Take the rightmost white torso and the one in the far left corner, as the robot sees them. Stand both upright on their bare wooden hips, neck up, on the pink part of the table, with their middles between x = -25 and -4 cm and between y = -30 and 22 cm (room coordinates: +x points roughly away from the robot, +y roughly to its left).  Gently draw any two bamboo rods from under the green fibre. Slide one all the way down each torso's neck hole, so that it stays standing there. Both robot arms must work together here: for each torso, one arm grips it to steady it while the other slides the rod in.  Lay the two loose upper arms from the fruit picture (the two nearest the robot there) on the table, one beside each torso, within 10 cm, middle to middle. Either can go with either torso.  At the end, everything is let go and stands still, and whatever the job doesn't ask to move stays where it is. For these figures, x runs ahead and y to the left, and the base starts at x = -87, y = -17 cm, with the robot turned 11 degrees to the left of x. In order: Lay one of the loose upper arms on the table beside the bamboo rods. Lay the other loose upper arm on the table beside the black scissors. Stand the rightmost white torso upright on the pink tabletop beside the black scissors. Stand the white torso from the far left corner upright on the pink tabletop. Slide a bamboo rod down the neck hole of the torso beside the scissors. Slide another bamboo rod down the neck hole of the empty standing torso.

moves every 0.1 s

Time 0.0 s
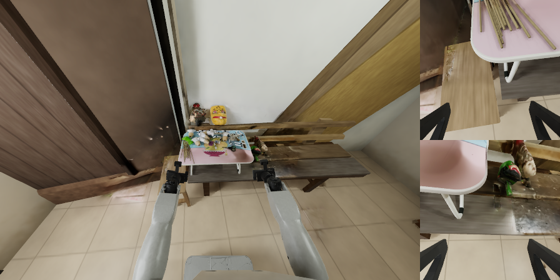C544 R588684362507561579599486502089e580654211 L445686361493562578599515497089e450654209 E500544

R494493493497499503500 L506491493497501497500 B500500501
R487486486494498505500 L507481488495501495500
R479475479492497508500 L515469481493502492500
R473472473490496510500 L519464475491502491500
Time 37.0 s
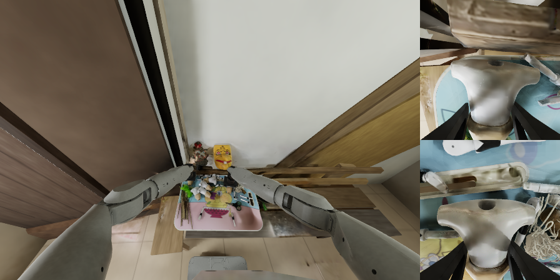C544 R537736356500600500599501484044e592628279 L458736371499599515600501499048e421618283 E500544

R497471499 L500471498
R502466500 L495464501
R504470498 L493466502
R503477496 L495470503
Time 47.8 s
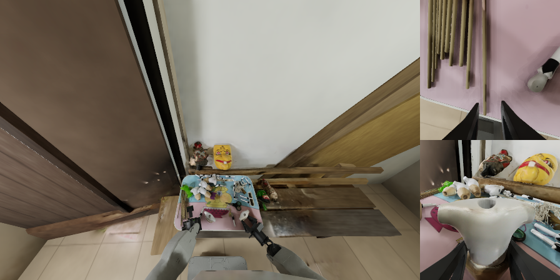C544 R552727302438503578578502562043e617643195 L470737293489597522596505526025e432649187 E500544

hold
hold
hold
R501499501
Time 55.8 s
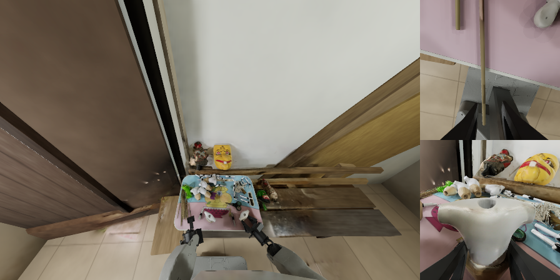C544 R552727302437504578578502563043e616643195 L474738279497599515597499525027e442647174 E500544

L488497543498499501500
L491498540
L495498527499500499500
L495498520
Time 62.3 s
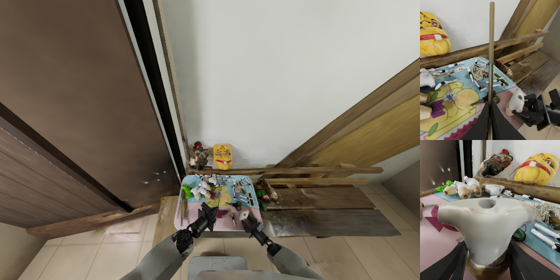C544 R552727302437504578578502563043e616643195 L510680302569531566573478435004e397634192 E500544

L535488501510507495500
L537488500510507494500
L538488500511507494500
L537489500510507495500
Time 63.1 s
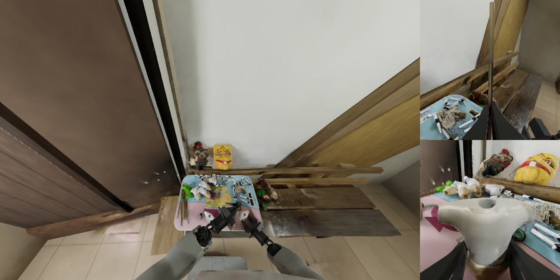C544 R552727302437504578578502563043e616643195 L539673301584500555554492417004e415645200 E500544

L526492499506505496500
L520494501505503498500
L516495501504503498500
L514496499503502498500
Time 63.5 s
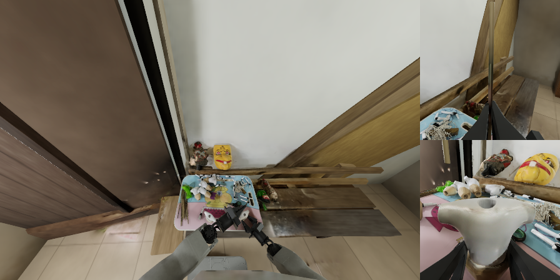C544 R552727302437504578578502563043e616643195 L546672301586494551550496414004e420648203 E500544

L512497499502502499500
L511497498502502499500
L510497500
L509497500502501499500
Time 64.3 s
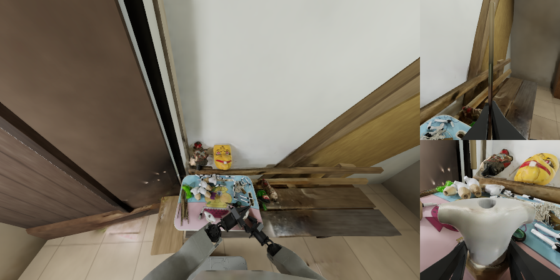C544 R552727302437504578578502563043e616643195 L552672301587491548548499412004e424650205 E500544

L502497499
L502497499
L501497500
L501498500
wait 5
L501502501
L502505502
L502506503
L501506502
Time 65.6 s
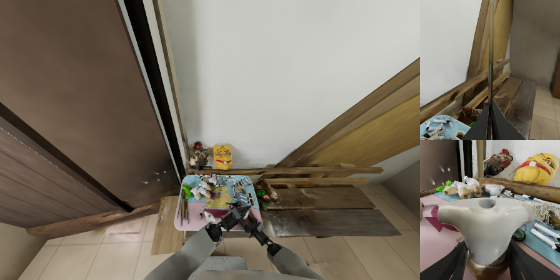C544 R552727302437504578578502563043e616643195 L553674301587491548548499412004e426650206 E500544

L501506502
L502506502
L502504502
hold
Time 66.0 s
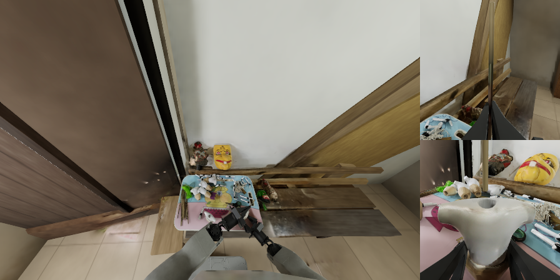C544 R552727302437504578578502563043e616643195 L553676302587491548548499412004e427651206 E500544

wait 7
L500499499
L501500498
L501502499
L501504499
L501506499
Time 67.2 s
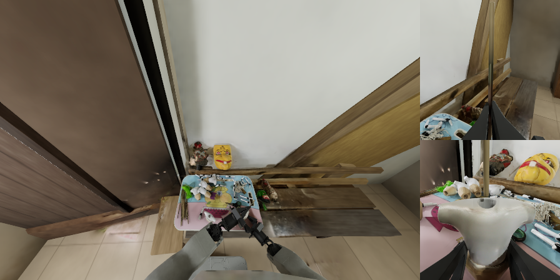C544 R552727302437504578578502563043e616643195 L553677301587491548548499412004e427651206 E500544

L501506500
L501505500
L501504500
L500505500
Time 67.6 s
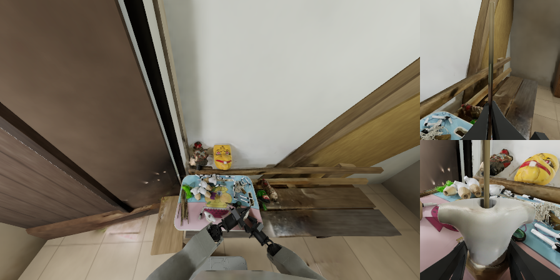C544 R552727302437504578578502563043e616643195 L553680302587491548548499412004e428651206 E500544

L500507499
L501507499
L501506500
L501505500
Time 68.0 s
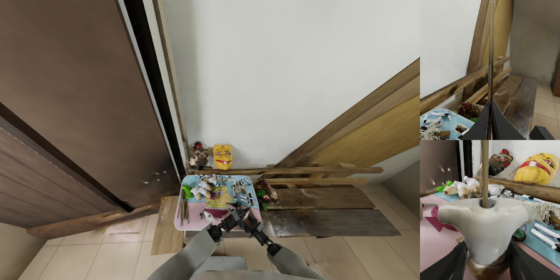C544 R552727302437504578578502563043e616643195 L553683301587491548548499412003e429651207 E500544

L501505500
L501506500
L501507499
L501506500
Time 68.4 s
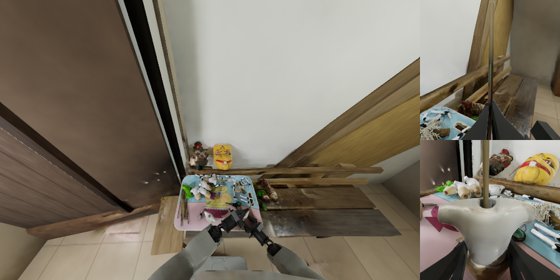C544 R552727302437504578578502563043e616643195 L553687301587491548548499412003e430652207 E500544

L501504500
L501504500
L501505500
L501506500
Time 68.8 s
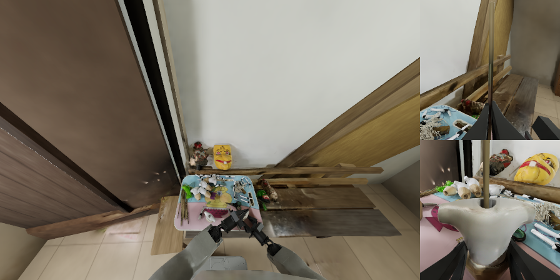C544 R552727302437504578578502563043e616643195 L553689301587491548548499412003e431652207 E500544

L501506500
L501506500
L501506500
L501506499
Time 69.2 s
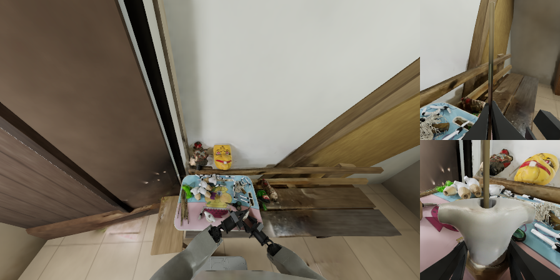C544 R552727302437504578578502563043e616643195 L553692301587491548548499412003e433652208 E500544

L501506500
L501506500
L501506500
L501503500
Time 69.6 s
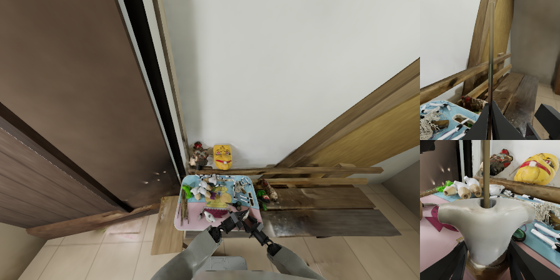C544 R552727302437504578578502563043e616643195 L553695301587491548548499412003e434653208 E500544

L500504500
L500505500
L501507500
L501506499
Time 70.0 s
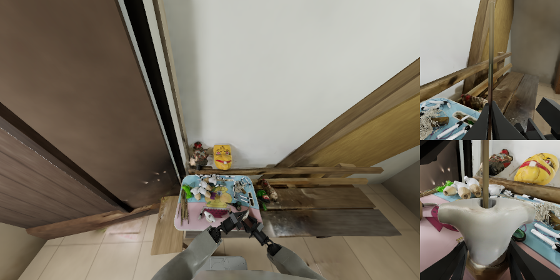C544 R552727302437504578578502563043e616643195 L553698301587491548548499412003e435653209 E500544

L502505499
L501506500
L501506500
L501506500
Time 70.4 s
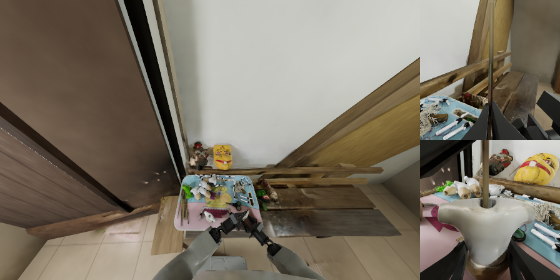C544 R552727302437504578578502563043e616643195 L553701301587491548548499412003e436653209 E500544

L501506500e508501498
L501506500e509501497
L502504499
L501504498
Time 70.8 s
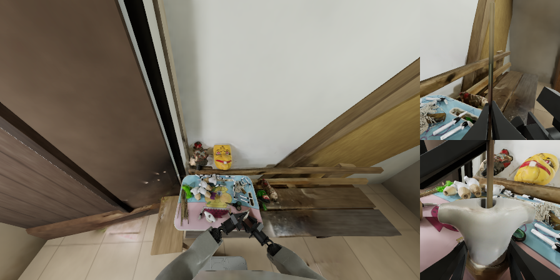C544 R552727302437504578578502563043e616643195 L554703301588491547547499412004e439654209 E500544

L500506498
L500506499
L500506499
L501503499
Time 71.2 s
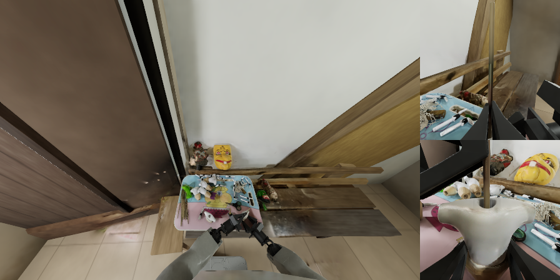C544 R552727302437504578578502563043e616643195 L554705301588490547547499412004e440654209 E500544

hold
hold
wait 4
L499500499500500500521
L499498500500500500522
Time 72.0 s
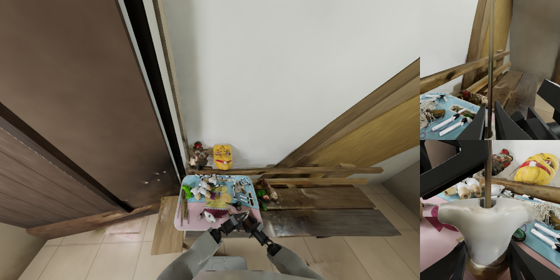C544 R552727302437504578578502563043e616643195 L554705301588491547547499412016e439654209 E500544

L491494496500500500514
Re493502494 L484491492
Re491502492 L475491492498497501500
R498500498 L469495496494495503500
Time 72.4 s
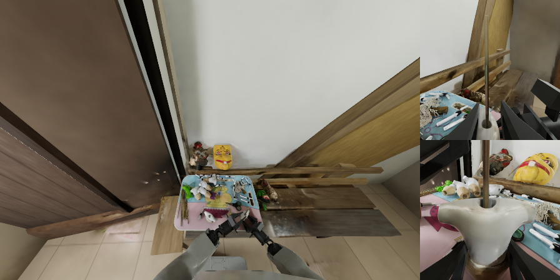C544 R553727303437504578578502563043e615643194 L549703299587494549549497413024e434653206 E500544

R498499498501500500527 L464495499491493505500
R499499499501499500527 L462492501490492507500
R499497500501500500517 L471492501493494505500
R499494503e490502492 L471493499493494504500e481489481
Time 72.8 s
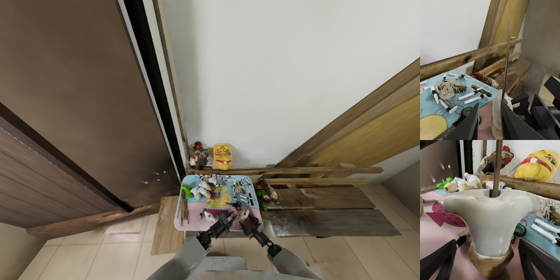C544 R553729301437505577577501563069e614644193 L535702300582508557557491419024e423649199 E500544

R499495502e488503491 L467493501490492505500e480488479
R498497500 L473490499492493504500
R503496492 L471493498492494505500
R513494487 L465494502490492506500
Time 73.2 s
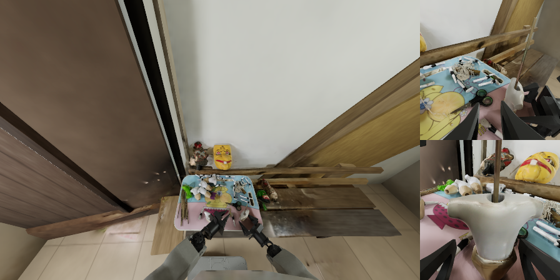C544 R552727300437504578578502563069e612644190 L524701301574523563566485427024e416645193 E500544

R513495487 L471491501493494505500
R517497482e501493479 L470493500493494505500
R519495481500499499500e500492476 L466494502490492506500
R514496481 L472495499492494505500
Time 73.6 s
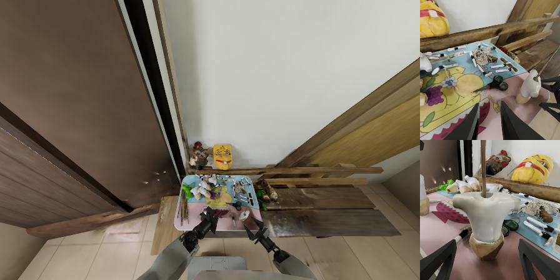C544 R559726294437504578578501563069e614641184 L511699303565538566575483436024e409641189 E500544

R498497474498496499500 L472496499492494505500
R492496471498494497500 L467498502490492506500
R492496476499494497500e499493481 L472499500492493505500
R490499476498494497500e496494481 L475499500494495504500e495493490
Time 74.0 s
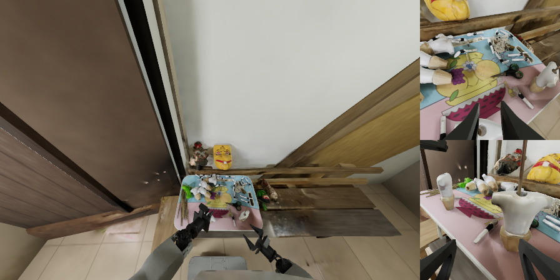C544 R554725283431508572572501569069e616638178 L499700304555551566582482445024e405637187 E500544

R486500475497493496500 L473502500492494505500e497494490
R481497474498491496500 L472503499491493505500
R475497480498492497500 L473503500492493505500
R471499486498493496500e489500490 L470506500491493505500
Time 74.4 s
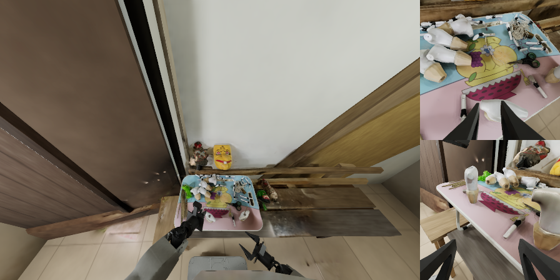C544 R544726273424514563564500577069e616637174 L488703304545564563588482456024e404636184 E500544

R473498493498494496500e487502492 L471506501492493505500
R472497507499497499500 L472506501492493505500
R471497518 L472507500492493505500
R472497524 L473506501492493505500
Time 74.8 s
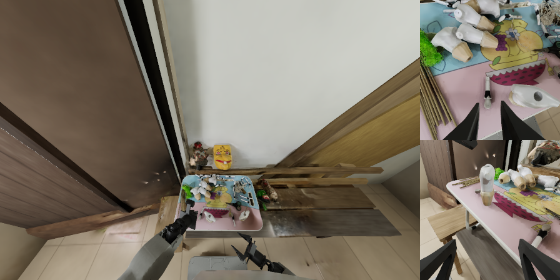C544 R534726273421517559560501580069e612639173 L477707304534574558593484466024e403635183 E500544

R473496529 L473507501492493506500
R474497529 L473507501491493505500
R475498527 L474507501492493505500
R474498527 L470508502492492506500
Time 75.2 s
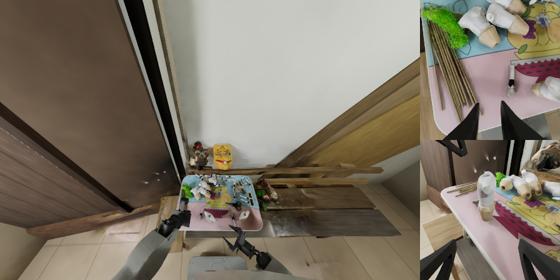C544 R521725283421516559560501580069e603645179 L463711304520584550597490478024e404636184 E500544

R474499527 L468509502490492506500
R479498524 L475507503492493504500
R484497520 L475508504493493505500e496500512
R487499518 L472511504492492506500e494500516
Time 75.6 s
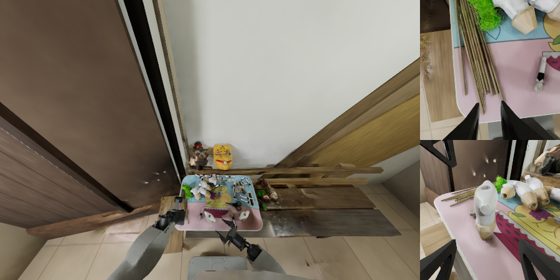C544 R511725291421515559560501580069e597648184 L452717304508592539599495490024e406638186 E500544

R493501513 L475506506494495505500
R500499509 L482509505495496504500
R503498505 L485515504495495504500e494499517
R504500503 L489520504496495503500e492498520
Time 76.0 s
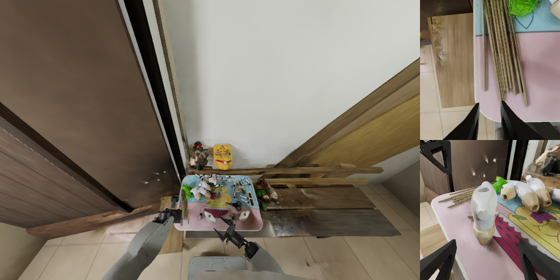C544 R510725293421516559560501580069e595649186 L445723303500595530600501496024e405639191 E500544

R504500503 L490519506497497503500
R504500503 L491509506499498502500
R502499502 L498509505500498501500e491496514
R502499501 L503511504500498500500e489495517
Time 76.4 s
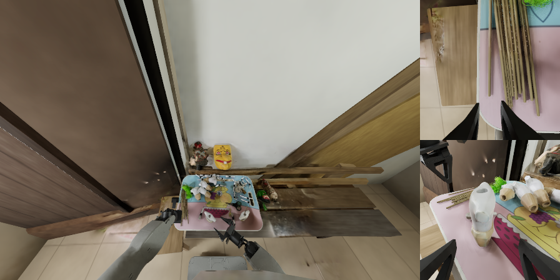C544 R510725293421516560560500580069e595649186 L444730303498596527600503499024e403639196 E500544

L498510506
L491504507
L496504504500499502500
L499504503e491495513
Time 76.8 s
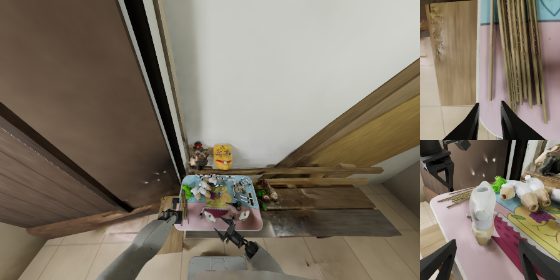C544 R510725293421516559560500580069e594649186 L442734304495597525600505500024e402638199 E500544

L499504505e489493515
L498503506
L493501508501498502500
L496504504
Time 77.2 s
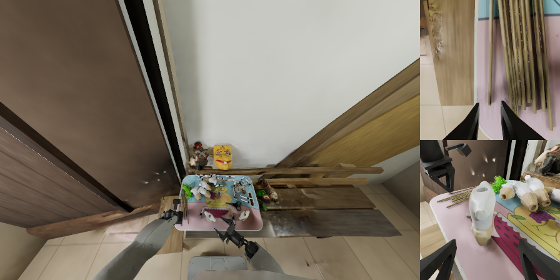C544 R510725293421516559560500580069e594649186 L442737304494597524600506500024e400638203 E500544

L500501503e495496508
L502498503e494495507
L499496505
L497496504
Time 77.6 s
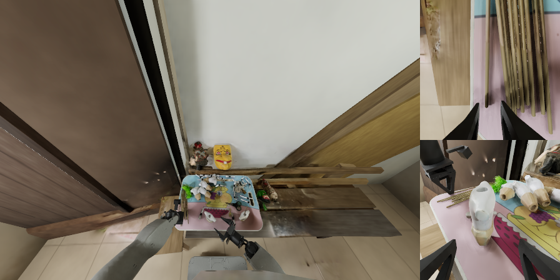C544 R510725293421516559560500580069e594649186 L443738303495597524600505500024e400637205 E500544

L498497502
L498497503
L498497502
L500497502
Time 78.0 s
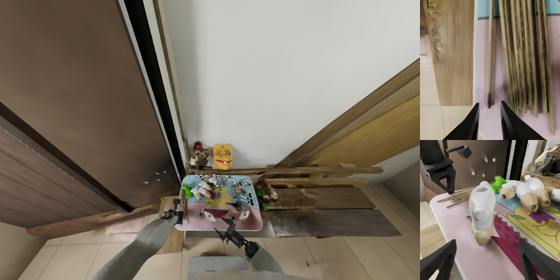C544 R510725293421516559560500580069e594649186 L442738304494597524600506501024e399637205 E500544

L500498501
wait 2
L500499503
L500500506
L500500508
L500500509e495496512
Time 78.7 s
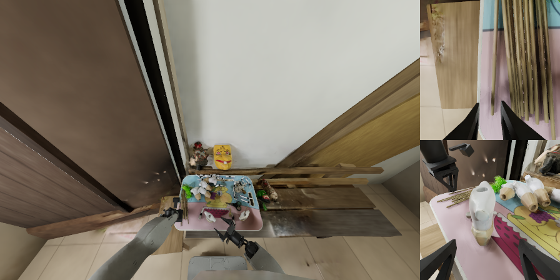C544 R510725293421516559560500580069e594649186 L441738307494597525600506501024e399637206 E500544

L501501508e494495513
L500499508
L498501504
L498503501
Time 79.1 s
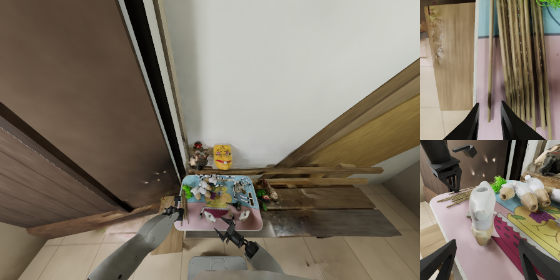C544 R510725293421516559560500580069e594649186 L442738308494597525600506501024e398637210 E500544

L500504500
L500504500e495495507
L501503501e494495508
L499501501
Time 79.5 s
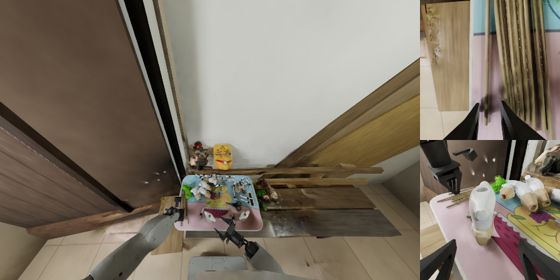C544 R510725293421516559560500580069e594649186 L443740308495597525600505500024e397636212 E500544

L497501502
L498503500
L500500500
L500500500
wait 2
L499500500500500500494
L499501500500500500494
L499500500500500500488
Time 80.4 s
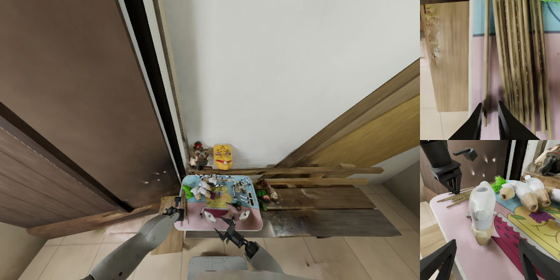C544 R510725293421516559560500580069e594649186 L443740308496597525600504500015e397636212 E500544

L498499500500500500490
L498500500500500501493
L501497500500500499495
L501496500
